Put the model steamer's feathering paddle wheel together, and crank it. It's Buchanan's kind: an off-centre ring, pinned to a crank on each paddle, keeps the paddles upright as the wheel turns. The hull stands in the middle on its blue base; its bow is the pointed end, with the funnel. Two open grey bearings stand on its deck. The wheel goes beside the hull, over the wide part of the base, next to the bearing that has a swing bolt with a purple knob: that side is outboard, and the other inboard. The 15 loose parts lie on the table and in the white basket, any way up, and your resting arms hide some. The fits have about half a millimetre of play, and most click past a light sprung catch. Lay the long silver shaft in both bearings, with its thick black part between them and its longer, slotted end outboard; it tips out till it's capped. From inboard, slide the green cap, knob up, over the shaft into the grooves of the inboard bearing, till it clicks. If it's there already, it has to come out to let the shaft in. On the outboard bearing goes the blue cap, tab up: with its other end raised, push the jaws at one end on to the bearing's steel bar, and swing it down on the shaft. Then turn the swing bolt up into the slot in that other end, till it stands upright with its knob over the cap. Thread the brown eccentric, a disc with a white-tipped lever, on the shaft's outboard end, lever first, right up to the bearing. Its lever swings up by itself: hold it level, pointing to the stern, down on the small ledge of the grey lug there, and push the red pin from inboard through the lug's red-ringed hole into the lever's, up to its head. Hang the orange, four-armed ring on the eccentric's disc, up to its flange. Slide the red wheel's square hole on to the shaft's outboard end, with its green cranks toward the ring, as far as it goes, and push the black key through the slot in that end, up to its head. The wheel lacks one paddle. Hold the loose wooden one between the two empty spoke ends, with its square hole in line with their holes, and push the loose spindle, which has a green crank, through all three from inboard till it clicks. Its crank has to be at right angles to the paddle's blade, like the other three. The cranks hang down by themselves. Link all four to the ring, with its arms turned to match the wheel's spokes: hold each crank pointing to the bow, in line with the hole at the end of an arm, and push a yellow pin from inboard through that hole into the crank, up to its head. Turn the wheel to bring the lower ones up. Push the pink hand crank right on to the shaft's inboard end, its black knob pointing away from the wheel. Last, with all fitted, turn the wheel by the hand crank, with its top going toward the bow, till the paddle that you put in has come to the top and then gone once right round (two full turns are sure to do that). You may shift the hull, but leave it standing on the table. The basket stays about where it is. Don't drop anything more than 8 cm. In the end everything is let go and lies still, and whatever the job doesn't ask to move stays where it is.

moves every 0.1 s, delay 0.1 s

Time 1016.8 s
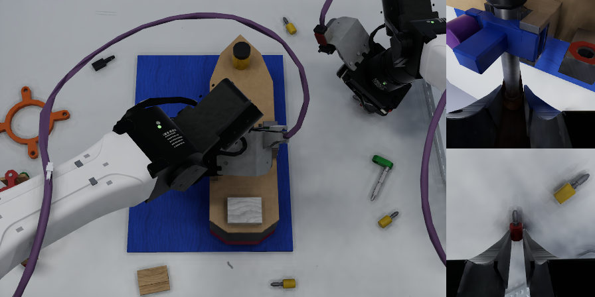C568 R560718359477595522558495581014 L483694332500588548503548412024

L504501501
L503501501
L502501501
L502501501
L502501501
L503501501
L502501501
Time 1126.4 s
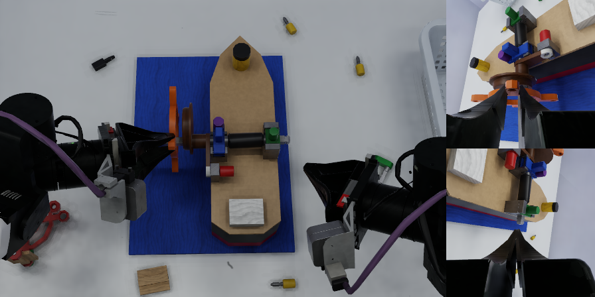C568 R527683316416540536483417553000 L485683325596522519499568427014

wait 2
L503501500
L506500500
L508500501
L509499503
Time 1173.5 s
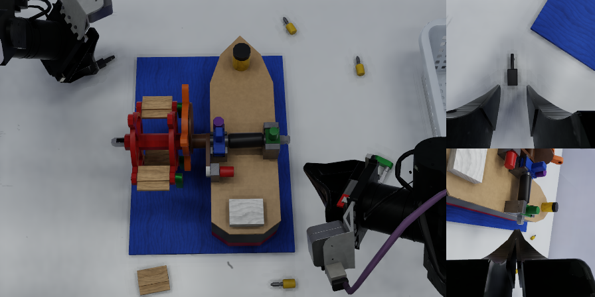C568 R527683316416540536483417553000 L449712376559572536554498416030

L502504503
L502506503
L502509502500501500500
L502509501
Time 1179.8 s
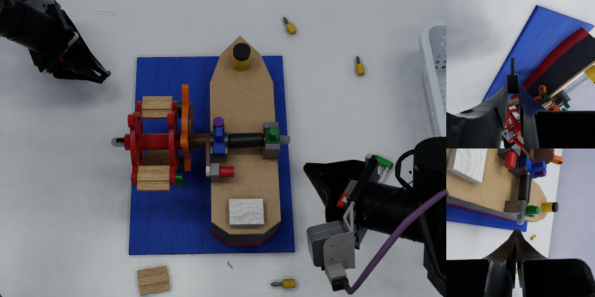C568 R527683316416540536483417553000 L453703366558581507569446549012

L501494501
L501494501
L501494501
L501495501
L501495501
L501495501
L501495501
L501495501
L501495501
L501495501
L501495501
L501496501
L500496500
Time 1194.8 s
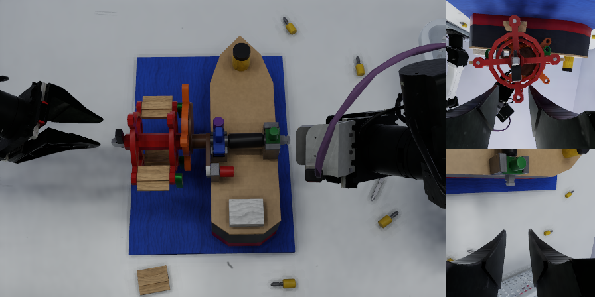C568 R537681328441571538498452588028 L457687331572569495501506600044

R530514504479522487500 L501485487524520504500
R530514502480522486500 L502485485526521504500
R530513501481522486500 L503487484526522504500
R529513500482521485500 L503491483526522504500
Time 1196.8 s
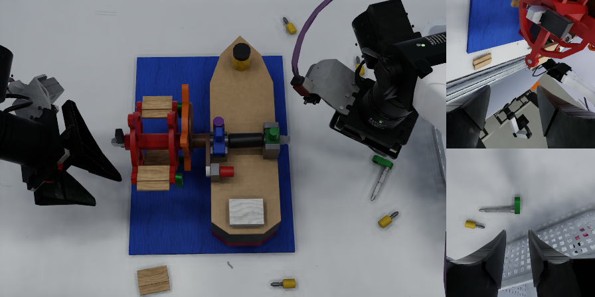C568 R559701334497599511544492589028 L462688314569573502567435535055

R508514499498503496500 L499499500517511503500
R508515498498503497500 L499500500517511503500
R508516497497503497500 L499500499517511503500
R508518496497502497500 L499500498517511503500
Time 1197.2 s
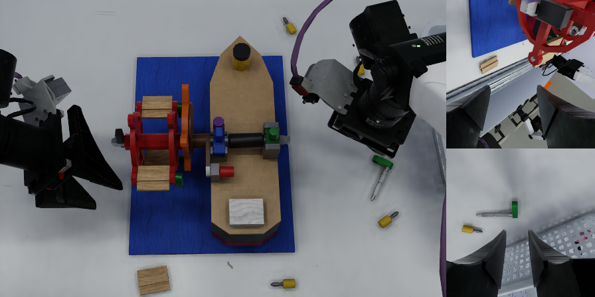C568 R559703335497599511545491589028 L462689313569573503570433525055

R507515496497502497500 L499499500516509503500
R507512496497502497500 L499498502513507503500
R506509496498502497500 L498497503511505502500
R507508496498502497500 L498497504509504502500
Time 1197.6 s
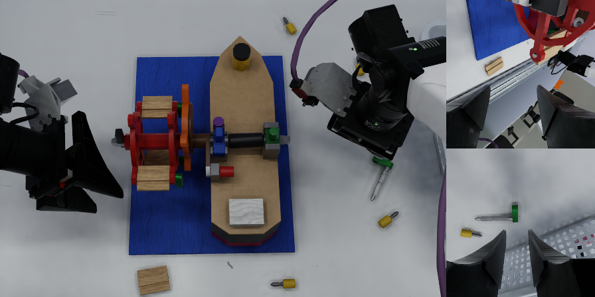C568 R559706335497599511545492589028 L463690311569573504571432515055

R507507496497502497500 L498496504508503502500
R507507495497502497500 L498496503507503502500
R507506495497502497500 L498496503507503502500
R507506495497502497500 L498496503507503502500
R507506495497502497500 L498496503507502502500
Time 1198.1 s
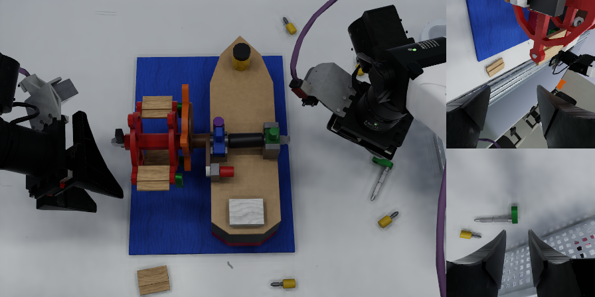C568 R559706335497599511545491589028 L463690311569573504571431514055

R507506495497502497500 L498496503507502502500
R507506495497502497500 L498496503507502502500
R507506495497502497500 L498496503507502502500
R505504495498501497500 L498496503507502502500
R503503496 L498496503507502502500
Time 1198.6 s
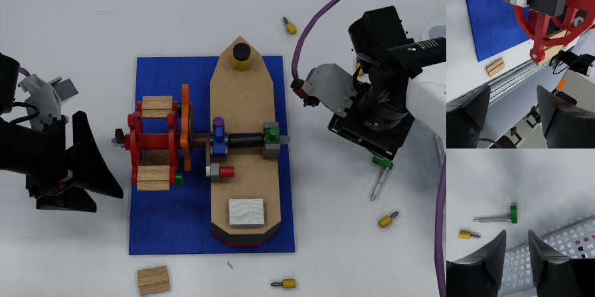C568 R560707335499600510546492588028 L463690311569573504572432514055

R502501497 L498496503506502502500
R501501498 L499498502504502501500
R500501498
R500501498
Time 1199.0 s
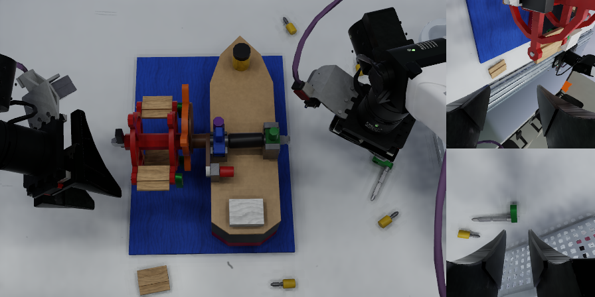C568 R561707335500600510546491588028 L462689312568573507573432509055

R500501497
R500501497
R500501497
R500500498
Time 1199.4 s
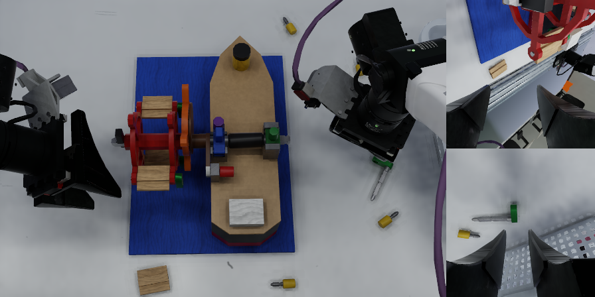C568 R561707335500600509546491588028 L462689312568573507573432508055

R500500498
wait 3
R500504499 L501502498506505501500
R499508499 L502505495512510502500
R499509500 L504508492517515502500
R499507501 L503509489520517502500
R499504503 L503508488522518502500
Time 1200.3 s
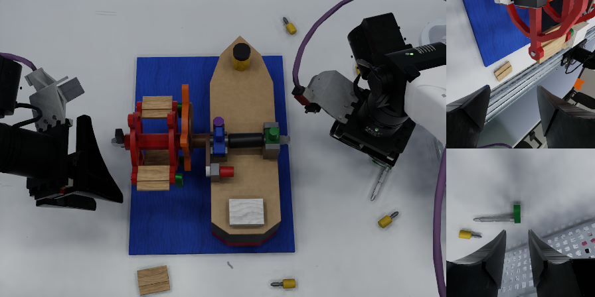C568 R561709333501600508546493588028 L463690310568573507574432496055

R499502503 L503508490523518503500
R498501502 L504509490523518503500
R498501502 L504510490523518503500
R499501501 L504510490522518503500
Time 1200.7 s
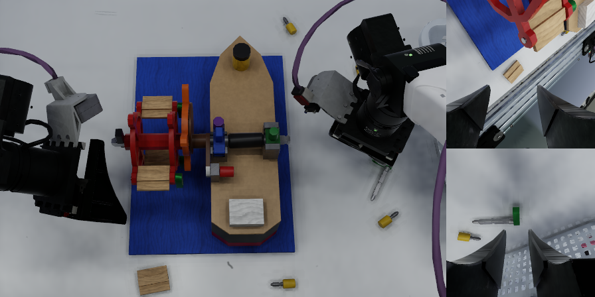C568 R561710334501600508546492588028 L465693306568572509571437469055

L504510490522518503500
L505509491523518502500
L506510490523518502500
L506509489523518502500
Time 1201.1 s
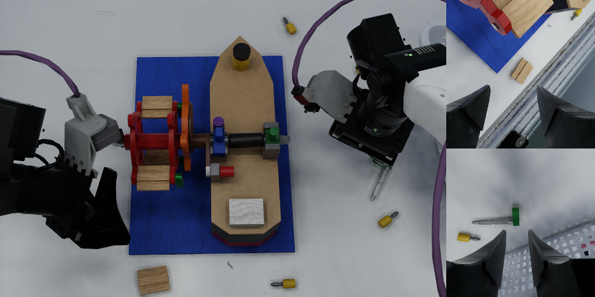C568 R561710334501600509546492588028 L467696301569572511564447445055

L507509489522518502500
L507508490522518502500
L507508490521517502500
L507508490520516502500
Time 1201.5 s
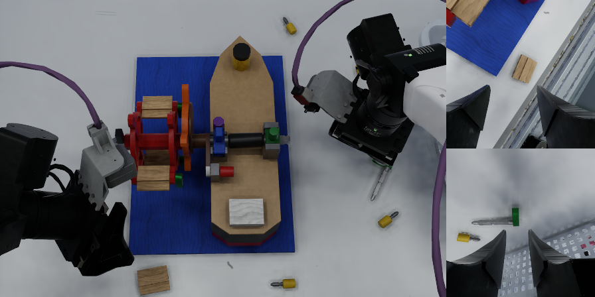C568 R561710334501600509546492588028 L469698295570570511550462422055

L507507491519515501500
L506507492517513501500
L506506492516512501500
L506506492515511500500
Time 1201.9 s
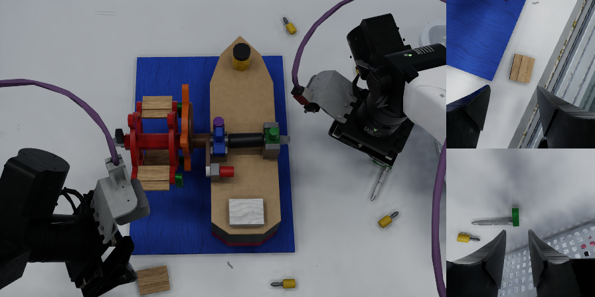C568 R561710334501600509546492588028 L471700291572569511538475411055

L506506493514510500500
L505506494513509500500
L505505495511508500500
L505505496510507500500
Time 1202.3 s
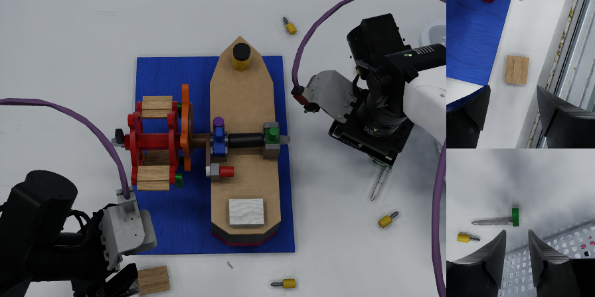C568 R561710334501600509546492588028 L473702287573567511527486405055

L504505497509506499500
L504506497508505499500
L504506498507504499500
L504507500505502499500
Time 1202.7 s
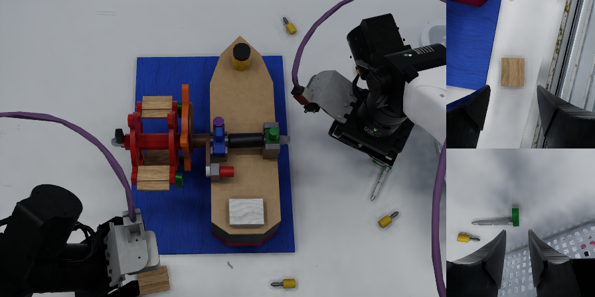C568 R561710334501600509546492588028 L474703285574566510520493402055

L504508502504501499500
L504509503
L504509504
L504509504
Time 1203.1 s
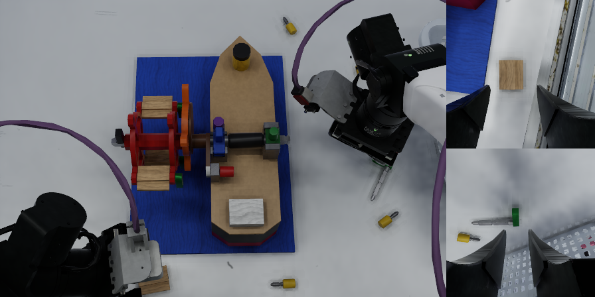C568 R561710334501600509546492588028 L475705284575566511517497401055

L503508504
L502508503
L502504502
L501503502
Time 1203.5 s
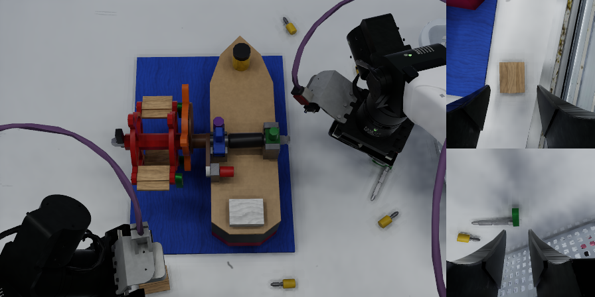C568 R561710334501600509546492588028 L476707285575566511517498401055

L501503501
L500503501
L500503501
L500503501
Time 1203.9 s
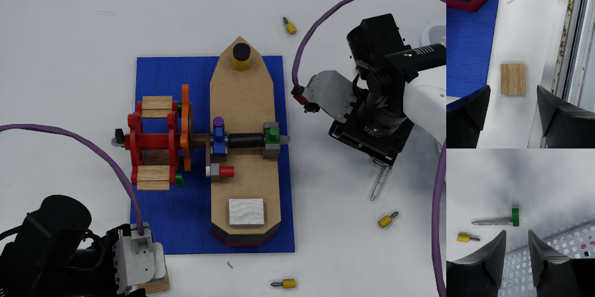C568 R561710334501600509546492588028 L476707285575565511516498401055

L500503501
L500503501
L500503500
L500503500
L500503500
L500502500
hold
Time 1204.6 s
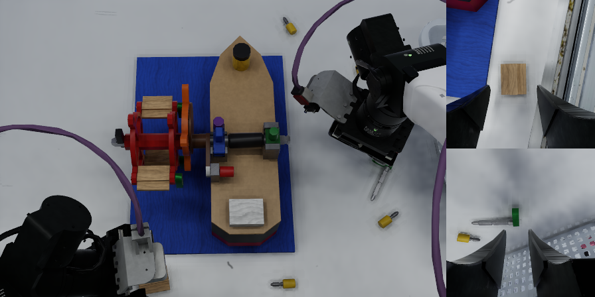C568 R561710334501600509546492588028 L476707285575565512516499401055

L500502500
L500502500
R498506500499500500500 L501505501499499500495
R497511499498499499500 L503509501499500500495
R497516500497499499500 L504513501
R498517500497499499500 L504514501
R497512501 L503509502
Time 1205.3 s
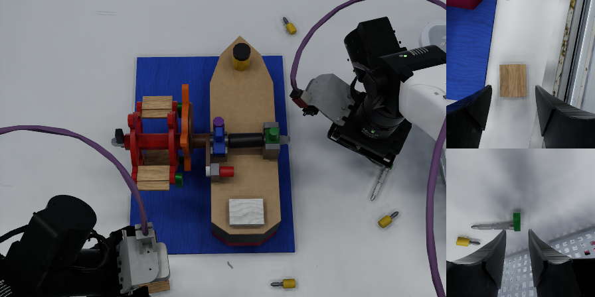C568 R561713334502600506546494589028 L477710285574566510516497401051

R498509502499500500500 L504506503501498497500
R499508502 L504504503502498497500
R499509502499500500500 L504505502501498497500
R499507502 L503505502
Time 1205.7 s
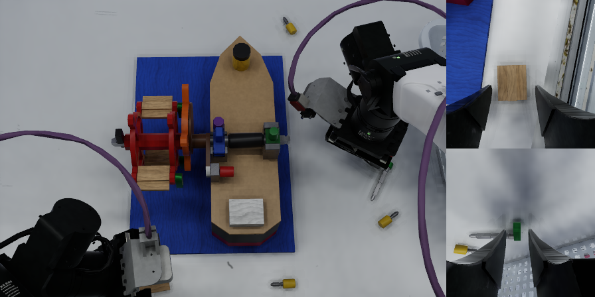C568 R561717334502600504546495589028 L477713285575566510515498401051

R499504501 L503506502499498498500
R499501502 L503507501499498498500
L502508501499498498500
L502505500499498498500
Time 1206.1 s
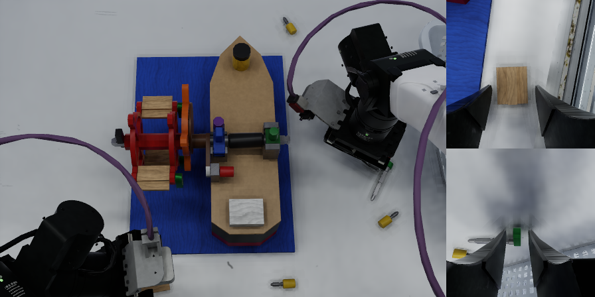C568 R561718334502600504546496589028 L477715285575566510515498401051

L502501501499498498500
L501501500499498498500
L501501499499498498500
L500501499498498499500
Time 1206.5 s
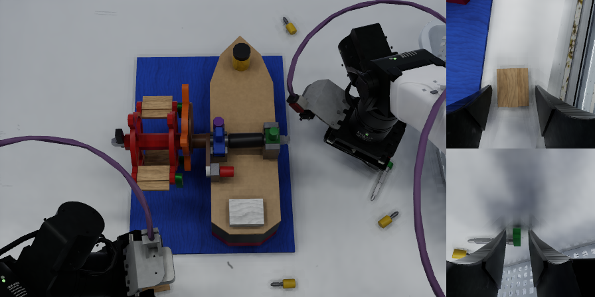C568 R561718334502600504546496589028 L478715286575565511515499401051

L500501499498498499500
hold
hold
hold
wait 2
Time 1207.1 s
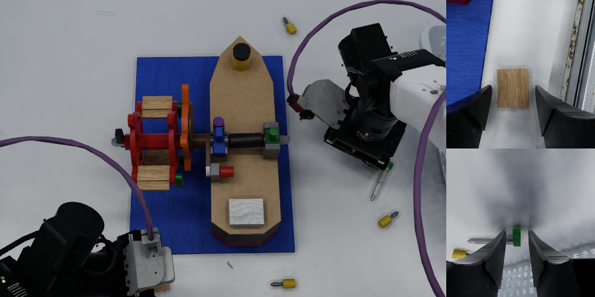C568 R561718334502600504546496589028 L478715286576565511516498401051

hold
hold
hold
hold
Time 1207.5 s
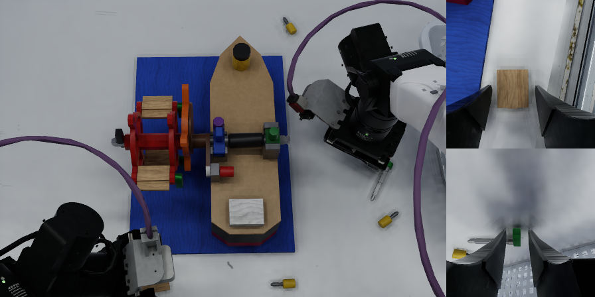C568 R561718334502600504546496589028 L478715286576564511517497401051

hold
hold
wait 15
R500500500500500500472 L499501499500500500460
R500500500500500500472 L499501499500500500460
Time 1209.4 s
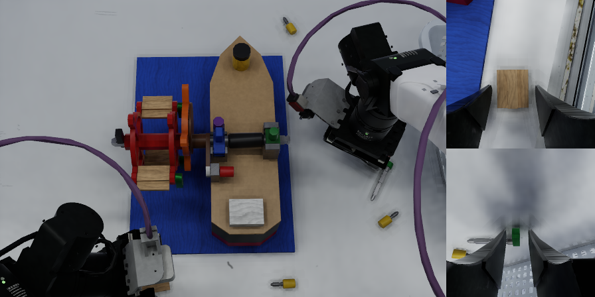C568 R561718335502600504546495589023 L478715286576564511517497402045

R500500500500500500482 L499501499499500500460
R500500499499500500492 L500501499499500501466
R500500499499500500492 L500501499499500501466
R500500499499500500492 L500501499499500501466
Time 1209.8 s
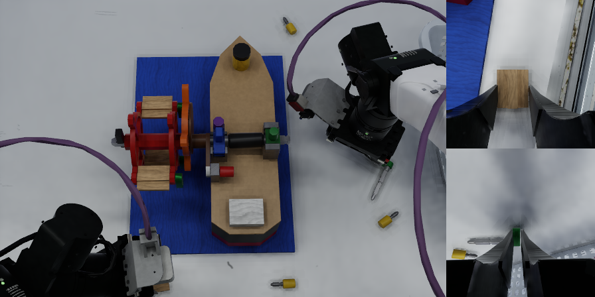C568 R561718335502600504546495589009 L478715286576564512517498401035

hold
hold
R501500498
R501500498
R501500498
R501500498
R501500498
R501500498
R500500498
R500500498
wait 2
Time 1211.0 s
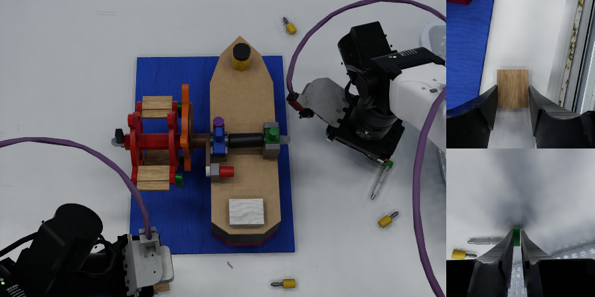C568 R561718335502600504546496589009 L478715286576564512517497401035

R499493499 L500495501
R497486499500499500492 L500490500
R497480500 L500486500
R498477499 L501482501
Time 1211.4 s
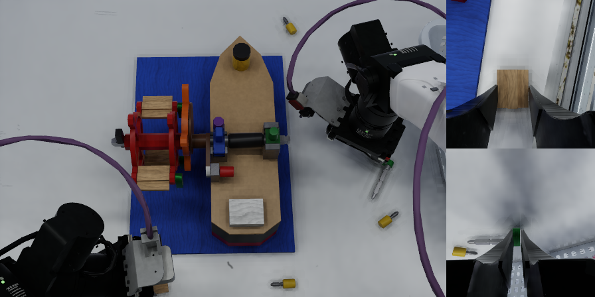C568 R561717335502600503546496589009 L478715284575566510517496402035

R497476498502500501492 L503475506503500498490
R497476498503500502492 L506469511505500497490
R495473499505502503492 L508462515506500496490
R493468502508503505492 L508458517506501497490
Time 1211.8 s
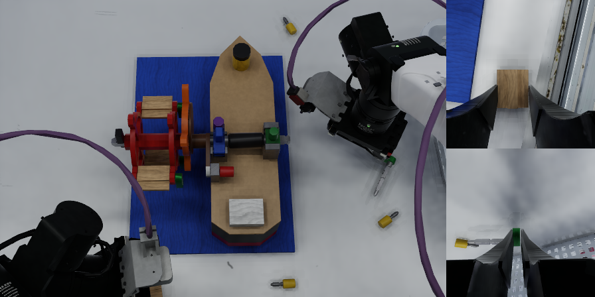C568 R561714335503600501546497589009 L476712283573568508517493402035

R490464505512506507492 L508453520506501498490
R487462506514508509492 L508448524506502499490
R488468505513507508492 L506457522506502499490
R485470506514508509492 L505458524505503500490
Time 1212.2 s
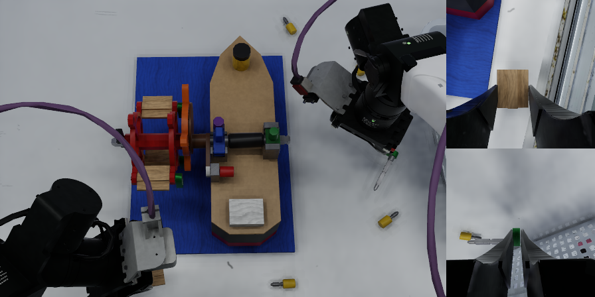C568 R560707336500600508550493586009 L478699287573568509518494402035

R484472508515508510492 L504461523504504502490
R482472508516509511492 L505456526504505502490
R480471509518510512492 L507451531505506501490
R480472509519510512492 L506452531505506500490
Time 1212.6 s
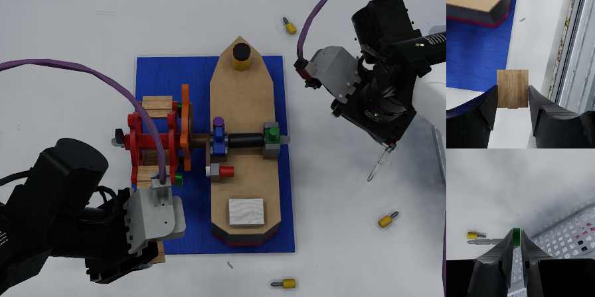C568 R557700338496598519556487582009 L479689293568573507518493402035

R480475508518510511492 L505457529504506500490
R478474510520510512492 L505460529503507500490
R476472513521511513492 L505461531502508500490
R480475512519510512492 L505467527502507499490
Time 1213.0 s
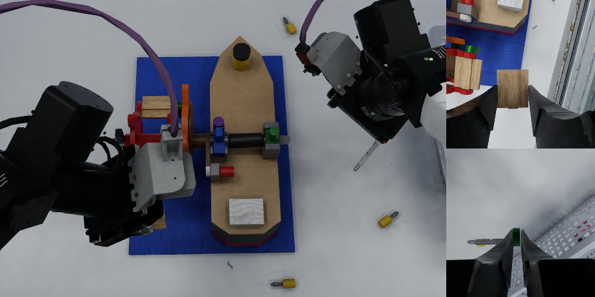C568 R553694339491594532564481575009 L480678301565576505516493402035

R477471514522511513492 L504468529502508499490
R476470516524512513492 L503470529502508499490
R471467515526513514492 L503469534502508499490
R468462517528514516492 L502471536502508498490
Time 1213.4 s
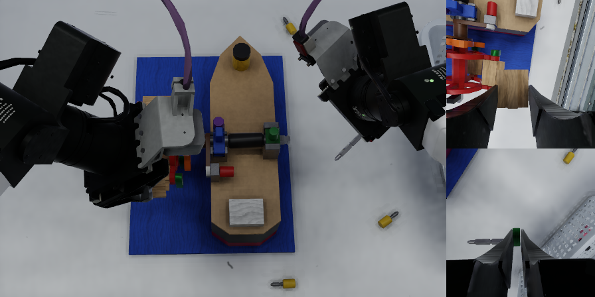C568 R546688341486587548572476565009 L481669312561579501513491401035

R467460518530515517492 L500477532501508498490
R468460518530516518492 L499481529501508497490
R467461516530516519492 L499485527501508497490
R466460515530516520492 L499487526501508496490
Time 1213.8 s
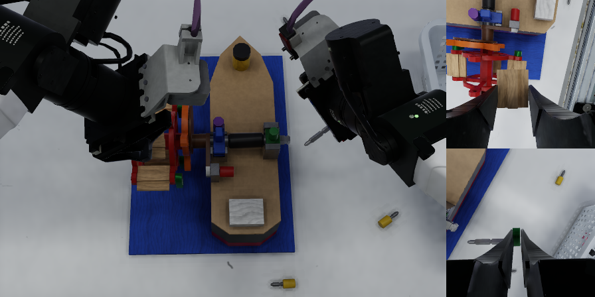C568 R537683343483575564579472554009 L480665320559581497510488401035

R467461512530517521492 L499490525501507496490
R468460510529517522492 L499492525502507495490
R470462507528517522492 L498496523502506495490
R467464503526515524492 L499498522502506495490
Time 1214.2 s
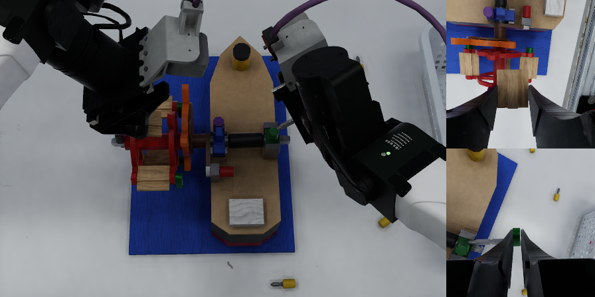C568 R526678344484557581588471538009 L479664327557582491507485401035

R472466499525516523492 L500501519503505494490
R478468498524517522492 L501502517504505494490
R482472496522517522492 L502504514504504493490
R485475494521516521492 L503506512505504493490
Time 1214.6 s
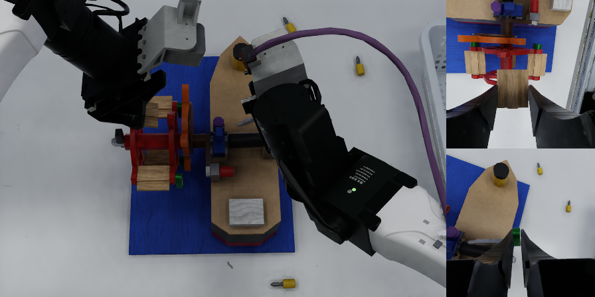C568 R517674342485543589593476527009 L478666330556582489505483402035

R488480492518515520492 L504508511505503493490
R490485491516515518492 L505510511505503494490
R492489491514514517492 L505505512506502493490
R493493491513513516492 L506500513507502493490
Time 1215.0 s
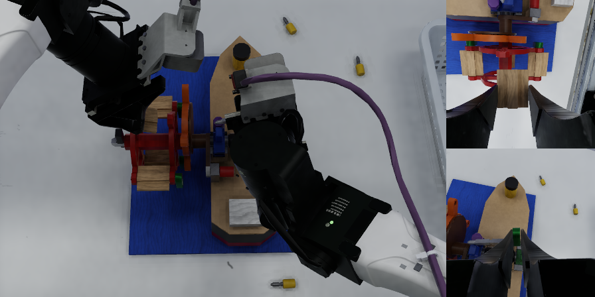C568 R511671338490528595598485515009 L477670330555582486504481402035

R496497490511512514492 L505497512507502493490
R496497490510511513492 L505495511507502493490
R499495494508509512492 L505495510507502493490
R498495496507507510492 L505495510506502493490
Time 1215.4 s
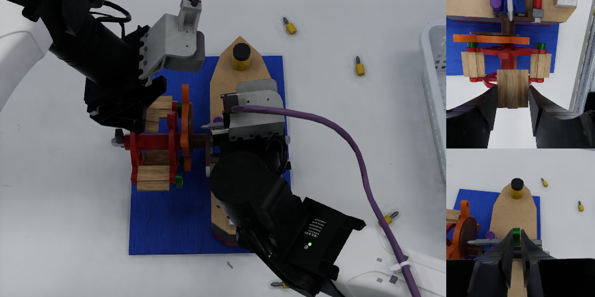C568 R508672335494522597599490509009 L477671331555582487504481402035

R498495498506506509492 L505495510506502493490
R496496498505505508492 L504494510506502493490
R494497497504504507492 L505494510506502493490
R493495498504504507492 L505493510506502493490
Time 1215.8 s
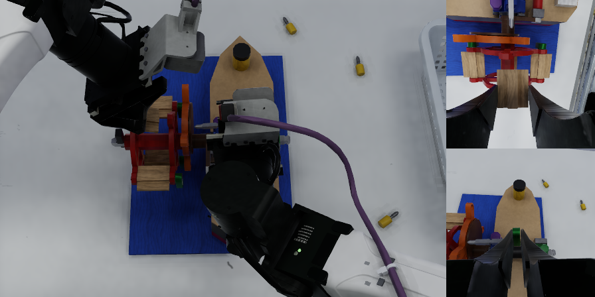C568 R507672334496519598600492505009 L477671331555582487504481402035

R494492499504504507492 L504493510506502493490
R493489500504503508492 L504494510506502493490
R494486501505503509492 L505493510507502493490
R495485501505503509492 L505493510506502493490
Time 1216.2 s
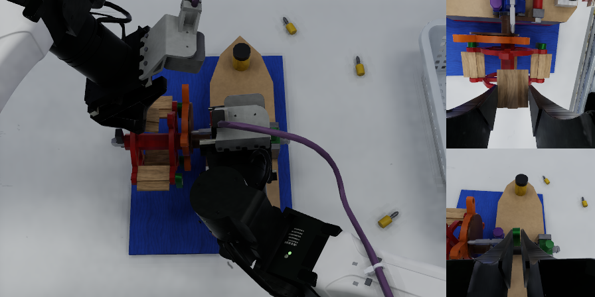C568 R505674334497520598599491505009 L477671331555582487504481402035

R496486501504503508492 L504494510506502493490
R496486501504503508492 L504494510506502493490
R497486501504503508492 L505494510506502493490
R498487500504503507492 L505493510506502493490
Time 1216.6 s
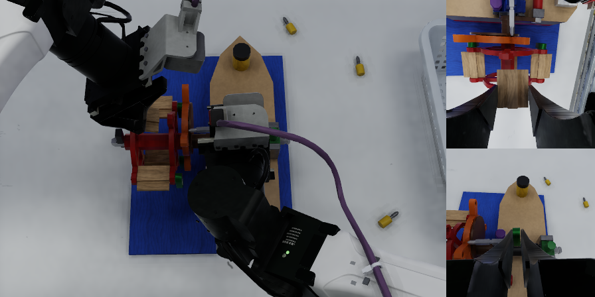C568 R505674334497519598600492504009 L478671331555582487504481402035

R498489500504502507492 L504494510506502493490
R498489500504502507492 L505493510506502493490
R498489500504502507492 L505493510506502493490
R498489500504502507492 L505493510506502493490
R498489500504502507492 L504493510506502493490
R498489500504502507492 L505493510506502493490
R498490500503502506492 L504494509506502494490
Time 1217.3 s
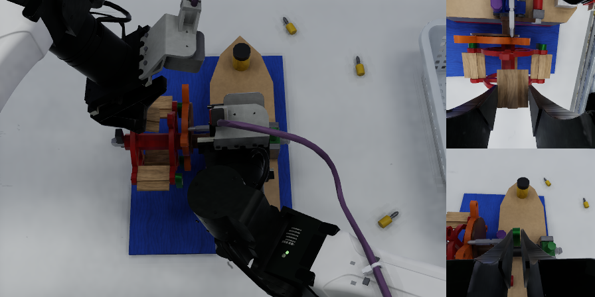C568 R505673334497518598600493504009 L478671331556582487504482402035

R499492500503502505492 L504494508506502494490
R500495501502501503492 L504495507505502495490
R500496501 L503495507505502495490
R500497500 L503495506505501495490
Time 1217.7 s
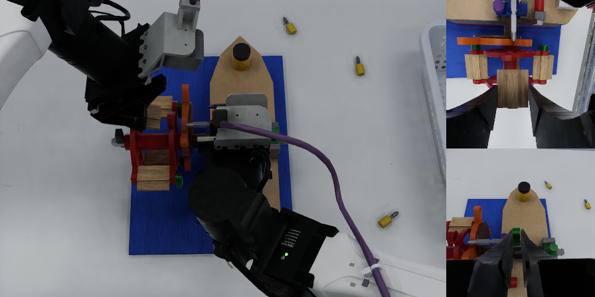C568 R504671334498516599600496502009 L478671332557581487503483402035

R501499500 L503495506505501495490
L503495506504501495490
L503494506504501495490
L503494505504501495490
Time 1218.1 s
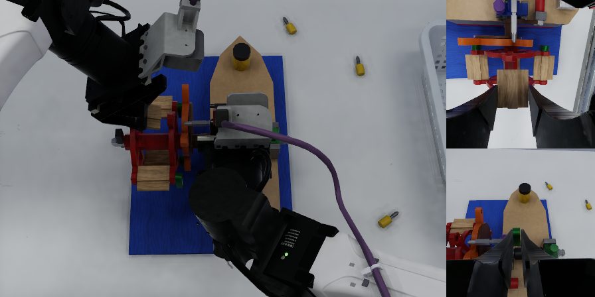C568 R504671334498515599600497502009 L478671332557581487503483402035

L502494505504501496490
L502494506504501496490
L502494506504501496490
L502494506505501496490
L502494506504501496490
